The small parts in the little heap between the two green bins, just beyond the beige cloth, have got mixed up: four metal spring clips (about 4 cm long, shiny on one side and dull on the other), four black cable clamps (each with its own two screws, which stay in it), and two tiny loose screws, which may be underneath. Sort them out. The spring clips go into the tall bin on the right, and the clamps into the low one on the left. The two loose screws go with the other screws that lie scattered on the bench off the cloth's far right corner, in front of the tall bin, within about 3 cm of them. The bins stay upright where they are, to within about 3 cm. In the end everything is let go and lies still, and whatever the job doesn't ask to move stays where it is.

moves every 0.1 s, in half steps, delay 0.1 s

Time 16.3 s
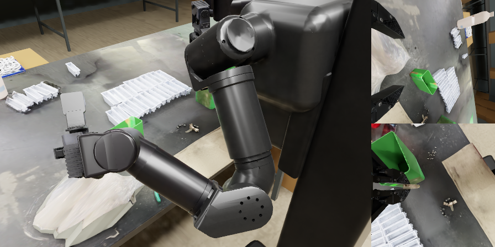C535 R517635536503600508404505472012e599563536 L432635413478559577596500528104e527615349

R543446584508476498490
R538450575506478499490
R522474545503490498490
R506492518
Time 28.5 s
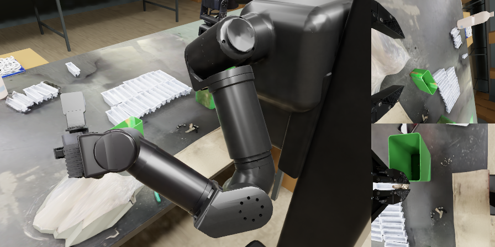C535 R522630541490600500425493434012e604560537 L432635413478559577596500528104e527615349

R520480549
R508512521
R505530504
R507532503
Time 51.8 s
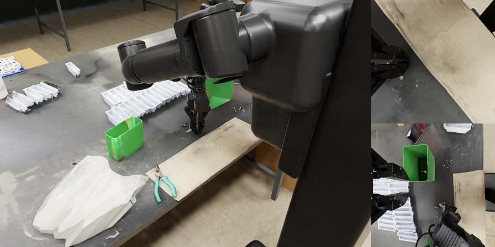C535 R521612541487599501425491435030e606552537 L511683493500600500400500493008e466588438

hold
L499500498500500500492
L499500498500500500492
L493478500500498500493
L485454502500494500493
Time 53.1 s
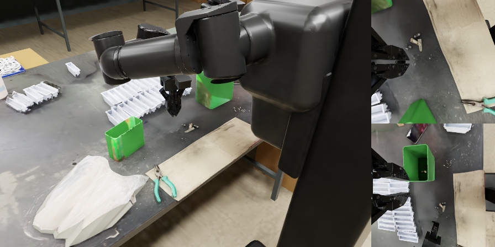C535 R521612541487599501425491435030e606552537 L486663495500600499408500461007e454578428

hold
hold
hold
L470476481500486500493
L439452460500472500493
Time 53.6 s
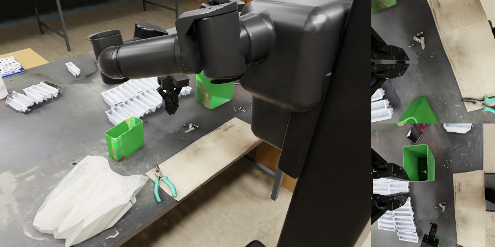C535 R521612541487599501425491435030e606552537 L484661495500600500409500458007e452577426

L414440449501464502493
L412438446501462502493
L412438443500462500493
L412436446500462500493
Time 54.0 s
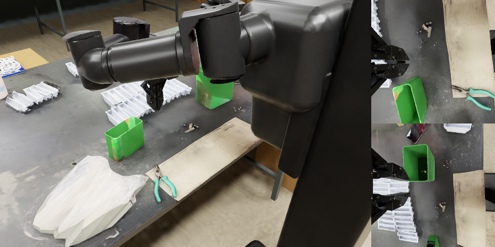C535 R521612541487599501425491435030e606552537 L469650485500600500422500437007e445572410

L416440450501464502493
L422444451501468502493
L452478466501482502493
L477510486501494502493
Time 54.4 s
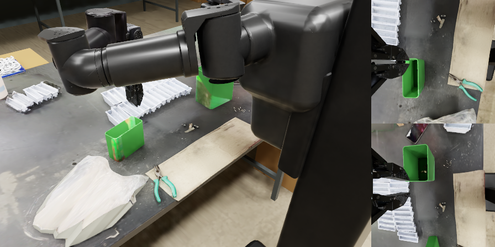C535 R521612541487599501425491435030e606552537 L454639475500600500439500421007e442567396

L495528491
L493530488
L492530486
L493528488
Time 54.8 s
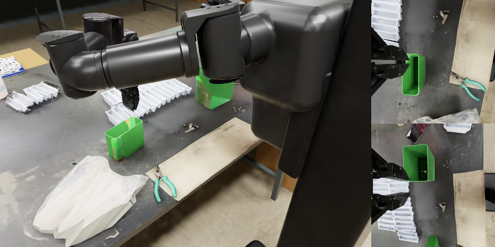C535 R521612541487599501425491435030e606552537 L452644473500600500439500420007e442567393

L495528487
L493530488
L495522491
L495522491
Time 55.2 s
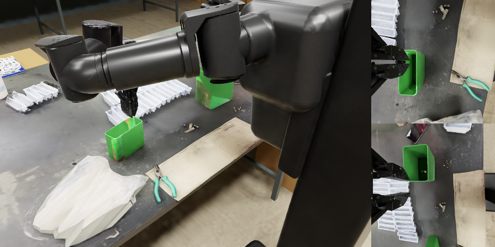C535 R521612541487599501425491435030e606552537 L451649471500600500439500420007e442568392

L494524490
L494530485
L493530488
L493530488
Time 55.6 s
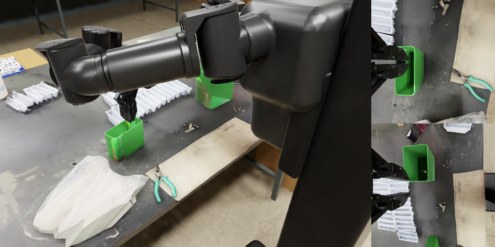C535 R521612541487599501425491435030e606552537 L449654470500600500439500420007e442570391

L493528488
L495528487
L495530487
L497522490
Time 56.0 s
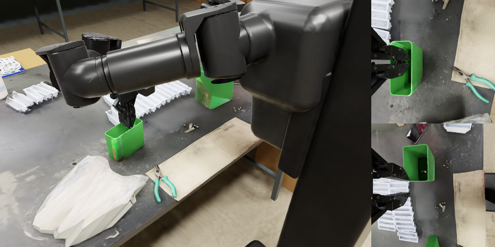C535 R521612541487599501425491435030e606552537 L448659468500600500439500420007e442571391

L495522491
L492524491
L495530487
L496530489
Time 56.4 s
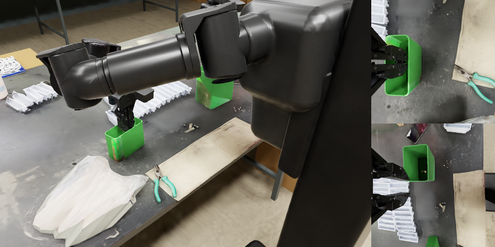C535 R521612541487599501425491435030e606552537 L447664467500600500440500420007e443572390

L495530487
L496528489
L496528489
L496530489
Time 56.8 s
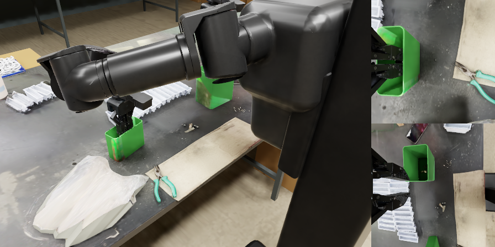C535 R521612541487599501425491435030e606552537 L445669465500600500440500420007e443574390

L497522490
L498522492
L496524493
L496528489
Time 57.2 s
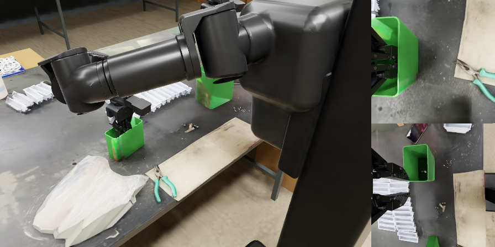C535 R521612541487599501425491435030e606552537 L444674463500600500440500420007e443575390

L496526489
L499514494500500500514
L501502497500500500512
L502498499500500500510
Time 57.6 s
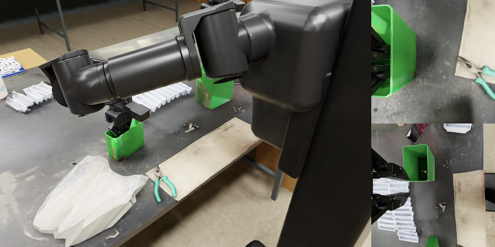C535 R521612541487599501425491435030e606552537 L443678462500600500440500420012e444576390

L500496500
L506460510
L513426522
L514406536
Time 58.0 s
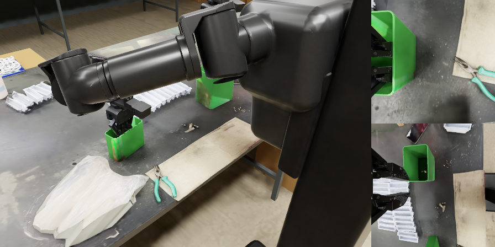C535 R521612541487599501425491435030e606552537 L445673462500600499440499420018e443575390

L513402534
L521404539503502501512
L529410541503504501512
L552426544503508501510
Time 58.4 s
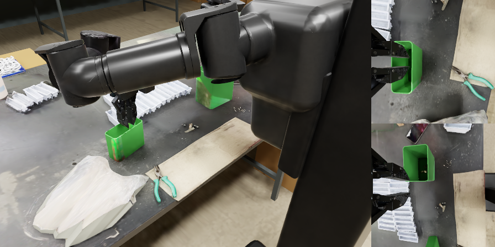C535 R521612541487599501425491435030e606552537 L449654468500600499439500420024e442570391

L568436548503510501500
L576444545500512500500
L572446543500512500500
L541468527503508501500e499482529
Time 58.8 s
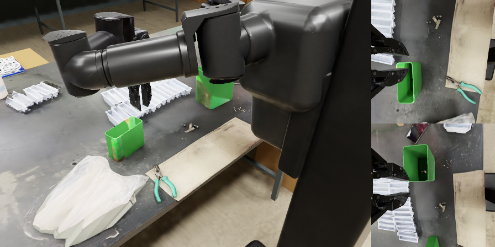C535 R521612541487599501425491435030e606552537 L462642477500600499435499424030e442568397

L513488511e499484510
hold
hold
hold
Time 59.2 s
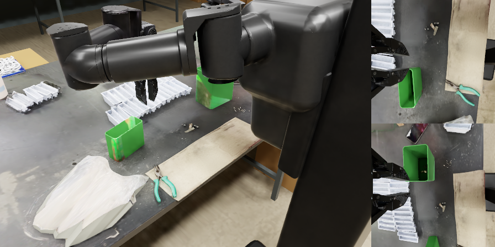C535 R521612541487599501425491435030e606552537 L466639479500600500433500426030e442566401

hold
L510512508499498498500e503506512
L535542531496498498500e509520543
L571580556e523540582
L609610573495502499500e539558609
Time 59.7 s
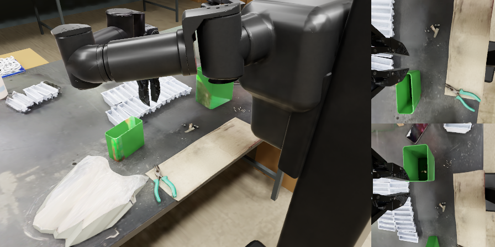C535 R521612541487599501425491435030e606552537 L469644484500600500434500424030e444569406

L637624574495502499500e560572620
L656622570e574574616
L658606557499506498500e580568599
L635580543502506499500e573554575
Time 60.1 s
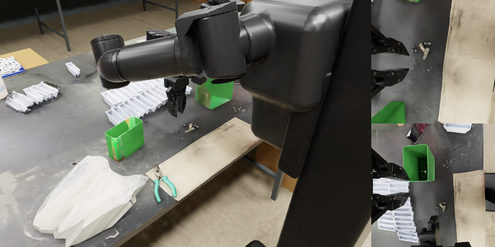C535 R521612541487599501425491435030e606552537 L495667499500600499435499424030e454581427

L590548523e549534543
L541520506e522516517
L510506501
hold
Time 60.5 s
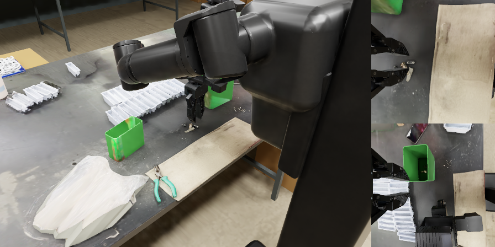C535 R521612541487599501425491435030e606552537 L510676504500600499433500426030e463587436

hold
hold
L503512498503500501485
L506522494503500501485
L510528485500500500489
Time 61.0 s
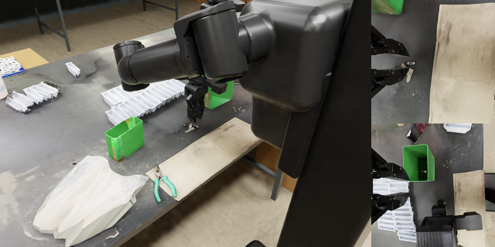C535 R521612541487599501425491435030e606552537 L510677504500600501433500425024e464588436

L506524487
L505524492
L501526497
L501518497497502499483
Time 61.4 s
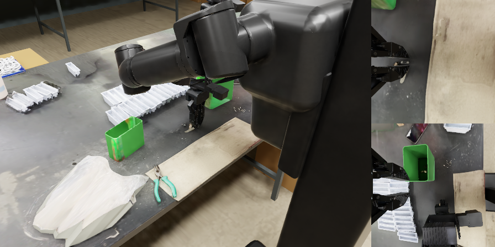C535 R521612541487599501425491435030e606552537 L511682502500600501434500425017e464590435

L502506496497502499483
L502500499500500500490
L500500500500500500493
L500500500500500500493
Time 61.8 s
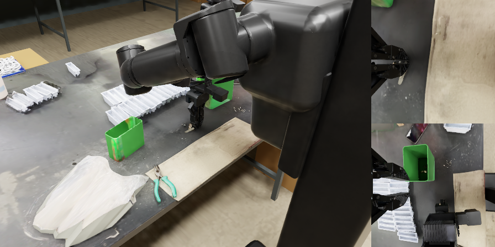C535 R521612541487599501425491435030e606552537 L511683502500600500433500426007e465590435

L499500498500500500493
L490474499
L477450497500498500493
L443436502503492501493
L416436499503490501493
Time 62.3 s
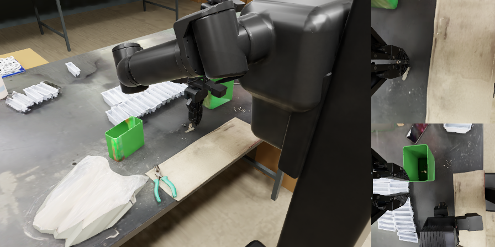C535 R521612541487599501425491435030e606552537 L508677501500600500434500425007e462588434

L403440497501490502493
L408442499501490502493
L444464501501492502493
L479486503
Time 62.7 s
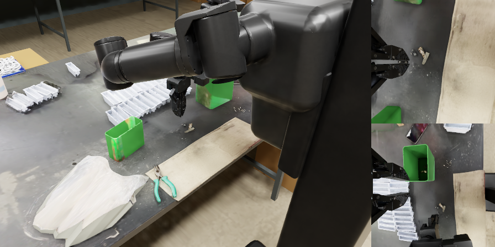C535 R521612541487599501425491435030e606552537 L492667500500600500439500421007e454581427

hold
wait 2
L473476481
L442454462
L417442454
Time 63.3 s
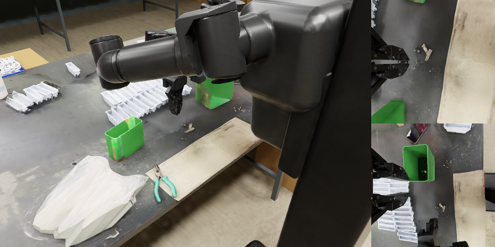C535 R521612541487599501425491435030e606552537 L488663498500600500439500421007e452579423

L415440451
L414440449
L414440449
L415438451
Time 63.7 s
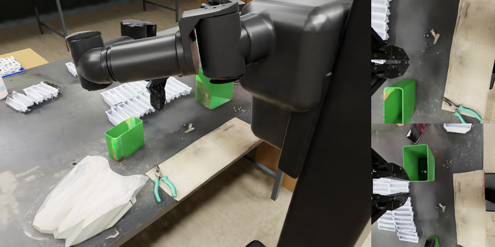C535 R521612541487599501425491435030e606552537 L472651487500600499439500421007e445571410

L415438451
L418442453
L423446457
L451480473
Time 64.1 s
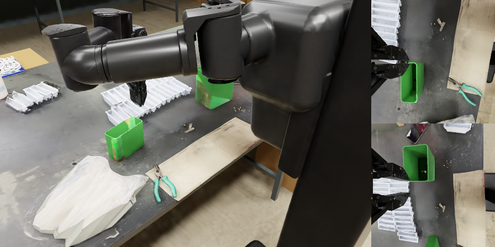C535 R521612541487599501425491435030e606552537 L457640477500600499439500421007e442565398

L477512488
L495530491
L495532491
L495530491
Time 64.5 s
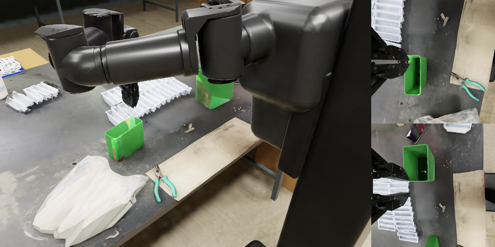C535 R521612541487599501425491435030e606552537 L452641475499600500440500420007e441565394

L495530491
L495532491
L494532490
L495522491
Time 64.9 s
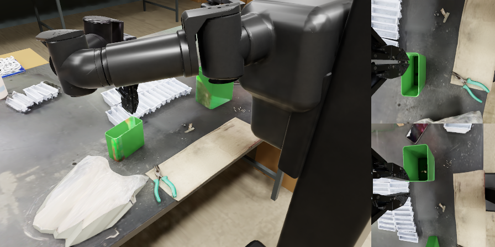C535 R521612541487599501425491435030e606552537 L451647473499600500440500420007e442566394

L496522493
L496526493
L497532490
L497532490
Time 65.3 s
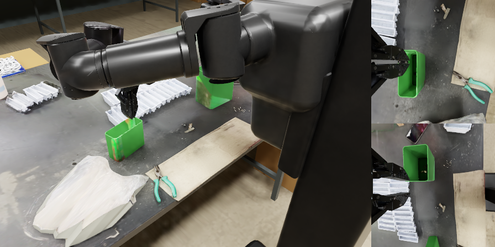C535 R521612541487599501425491435030e606552537 L450652472499600500440500420007e442568394

L495532491
L495530491
L497530490
L497532490
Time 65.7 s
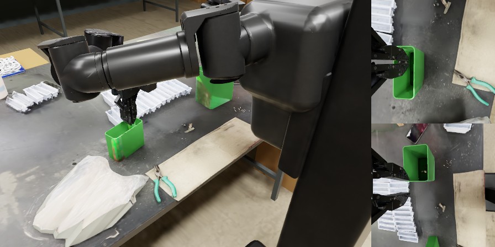C535 R521612541487599501425491435030e606552537 L449657471499600500440500420007e442569394

L499524494
L499522494
L497526495
L497532490
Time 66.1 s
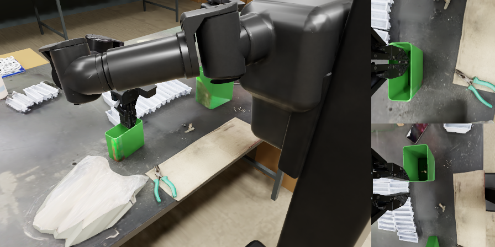C535 R521612541487599501425491435030e606552537 L448662470499600500440500420007e442571394

L497532490
L497530490
L497530490
L497530490
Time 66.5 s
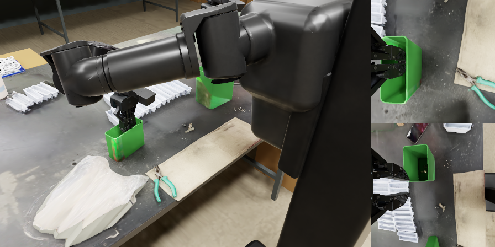C535 R521612541487599501425491435030e606552537 L447668469499600500440500420007e443573394

L497532490
L499524494
L499522494
L497526495
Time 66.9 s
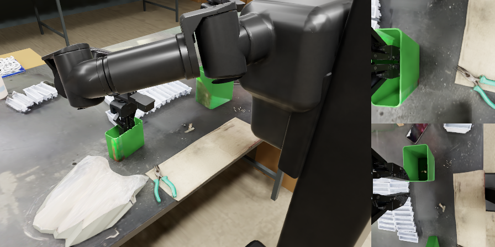C535 R521612541487599501425491435030e606552537 L446673468499600500440500420007e443574394

L498526492
L500514493499502498514
L501504497499502498512
L497498499500500500510
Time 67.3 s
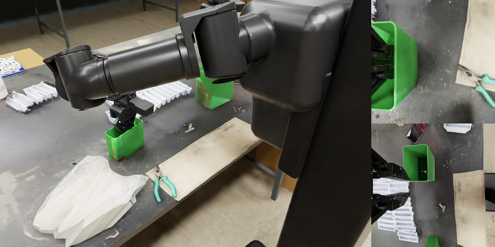C535 R521612541487599501425491435030e606552537 L446676467500600500439500420012e444575395

L500496500
L504456507
L506414515
L506390526
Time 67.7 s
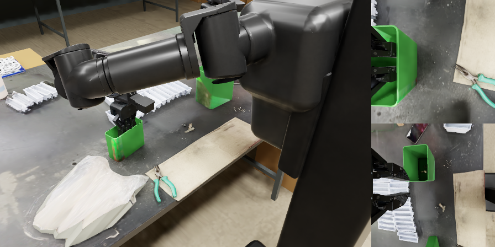C535 R521612541487599501425491435030e606552537 L447671467500600499439499420018e443574394

L505386525
L517396529503512501512
L527408533503526501512
L538416536503534501510
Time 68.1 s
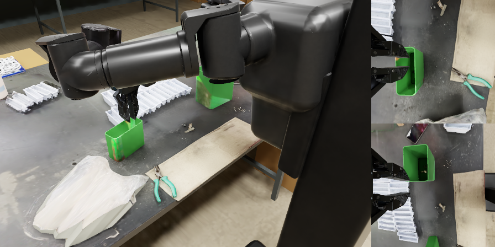C535 R521612541487599501425491435030e606552537 L451650471501600499435500424024e442567394

L541420538503536501500
L524452525503522501500
L504484514502506503500
hold
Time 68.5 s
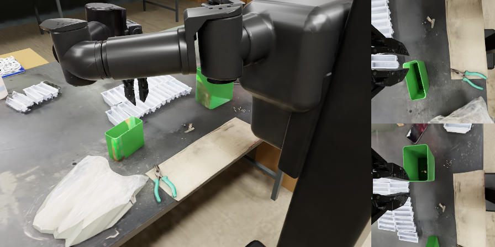C535 R521612541487599501425491435030e606552537 L457638476500600500422500437030e442563400

hold
hold
hold
L504506507502504499500e501502506
L516524530503512501500e505510532
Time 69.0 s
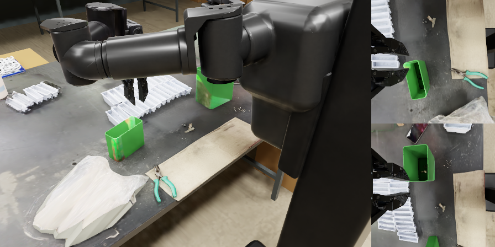C535 R521612541487599501425491435030e606552537 L457638477500600500422500438030e442564402

L532548558504522502500e513520565
L558570577505534501500e525530592
L579584586504544500500e538536607
L599594581502548499500e554542617
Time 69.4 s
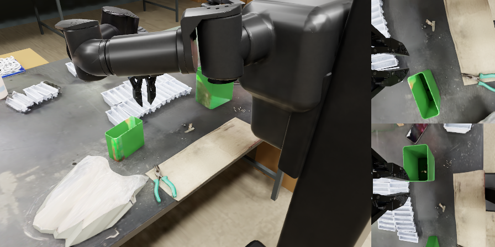C535 R521612541487599501425491435030e606552537 L464649490498600505411500454030e446568415

L614596570497550499500e568544618
L621594551495550499500e580544611
L619582536495546499500e582540595
L605566519492540498500e578532577
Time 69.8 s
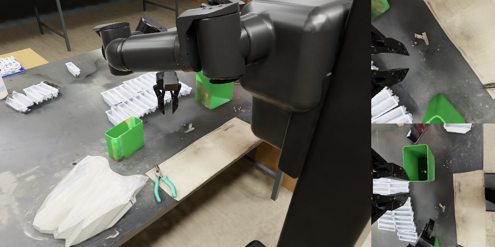C535 R521612541487599501425491435030e606552537 L484667503499600505401500488030e458575437

L582548509492530498500e567524558
L551530504496516500500e544514534
L523512500497506499500e519506512
L504504500
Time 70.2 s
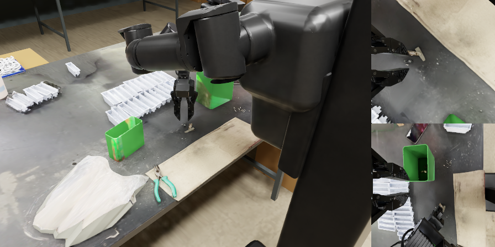C535 R521612541487599501425491435030e606552537 L498676505500600501400500506030e469579447

hold
hold
hold
L500512493500500500488
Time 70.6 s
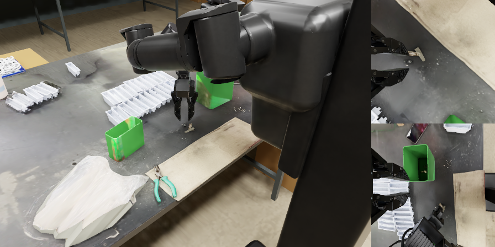C535 R521612541487599501425491435030e606552537 L498676505500600500400500506030e470580447

L500522488500500500488
L500528484500500500491
L500524484
L501522490
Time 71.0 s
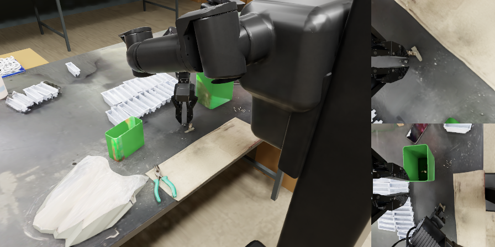C535 R521612541487599501425491435030e606552537 L498680503500600501400499506020e470582446

L500524496
L499516498499500498488
L501506497499500498488
L500500500500500500492
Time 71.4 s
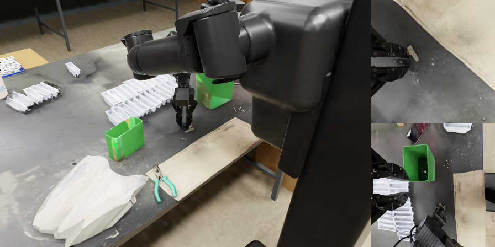C535 R521612541487599501425491435030e606552537 L498683502500600500400500506013e470583445

hold
hold
hold
hold
L500500500500498500492
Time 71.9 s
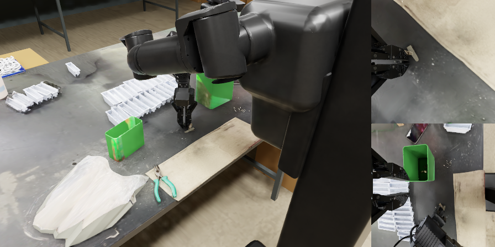C535 R521612541487599501425491435030e606552537 L498683502500600500400500507008e470583445

L500500500500500500492
L494476506500496500493
L491452512498490501493
L478442537501476502493
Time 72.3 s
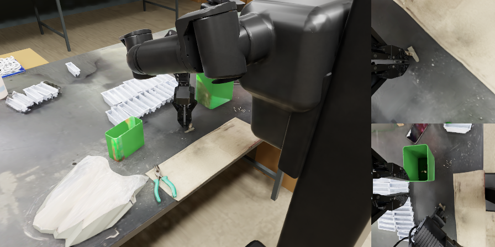C535 R521612541487599501425491435030e606552537 L498680502500600500400501504007e470582446

L466446553501466502493
L476468538501478502493
L490490515503494501493
hold
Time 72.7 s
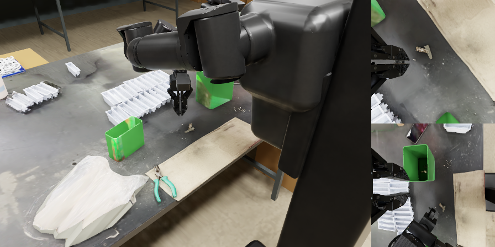C535 R521612541487599501425491435030e606552537 L494672509500600500401500488007e470578448

hold
hold
hold
L475478478500486500493
L448458456500472500493
